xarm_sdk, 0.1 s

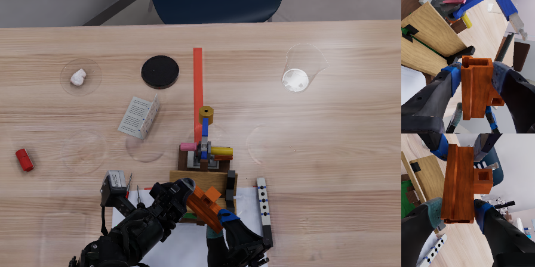R 216 -27 149, 92 34 -21, 35 -40 85, 30. L 264 22 153, 63 -56 -54, 35 -42 84, 30. Camera 125 2 814, 33 -1 -94, -3 -100 0
right.set_servo_cartesian([215.7, -27.2, 149.4, 104.1, -28.9, 103.6])
right.set_gripper_position(272)
left.set_servo_cartesian([264.2, 21.8, 153.2, 122.9, -3.6, 45.8])
left.set_gripper_position(269)

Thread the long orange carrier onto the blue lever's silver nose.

right.set_servo_cartesian([216.0, -26.9, 150.2, 104.1, -28.9, 103.6])
right.set_gripper_position(177)
left.set_servo_cartesian([264.0, 21.2, 153.5, 123.2, -3.9, 45.7])
left.set_gripper_position(390)
